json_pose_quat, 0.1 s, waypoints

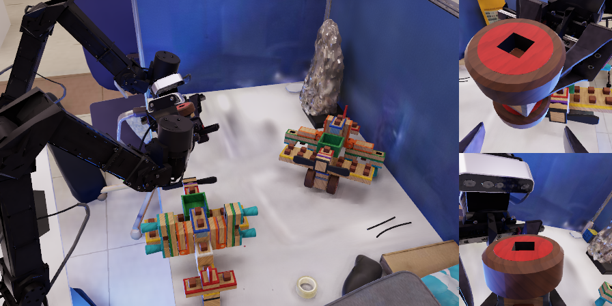R 394 -49 187, 47 87 -13, 84 -40 35, 31. L 398 -19 150, 8 -99 -12, -99 -7 -15, 66. Camera 161 -819 740, 31 71 -63, 92 -40 0
{"right": {"position": [0.394, -0.049, 0.187], "rotation": [0.230, -0.565, -0.495, -0.619], "gripper": 0.031}, "left": {"position": [0.398, -0.019, 0.150], "rotation": [0.412, 0.511, -0.544, 0.522], "gripper": 0.066}}

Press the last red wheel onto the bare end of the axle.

{"right": {"rotation": [0.232, -0.564, -0.497, -0.617], "gripper": 0.000}, "left": {"position": [0.395, 0.004, 0.152], "rotation": [0.412, 0.511, -0.546, 0.521]}}
